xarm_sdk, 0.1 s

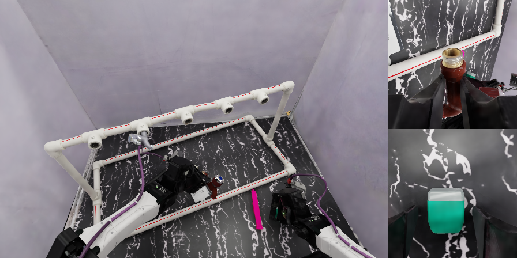R 208 -295 24, 59 -19 -79, -31 -95 0, 68. L 311 3 157, 59 -54 -60, 19 -63 75, 20. Camera -41 55 844, 67 -3 -74, -7 -100 -3
right.set_servo_cartesian([208.1, -295.2, 23.6, -179.8, -38.2, -18.3])
right.set_gripper_position(623)
left.set_servo_cartesian([310.8, 3.4, 156.7, 128.6, -15.3, 35.4])
left.set_gripper_position(186)

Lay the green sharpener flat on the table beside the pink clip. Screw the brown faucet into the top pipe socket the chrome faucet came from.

right.set_servo_cartesian([204.3, -294.0, 54.4, -179.4, -39.8, -18.7])
left.set_servo_cartesian([315.5, -4.3, 206.5, 115.6, -12.3, 43.9])
left.set_gripper_position(0)
